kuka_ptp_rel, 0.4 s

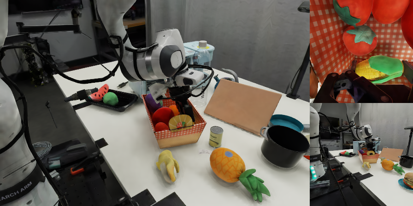R joints 13 20 -10 -134 -26 158 51, 534 10 42, 12 -21 -97, 40 90 -15, 83. Camera 104 -456 497, 46 74 -50, 84 -55 -4

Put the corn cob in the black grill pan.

PTP_REL {A1 2.55, A2 -11.20, A3 -0.02, A4 -3.07, A5 2.31, A6 -8.58, A7 -1.18}
GRIP(42.6)
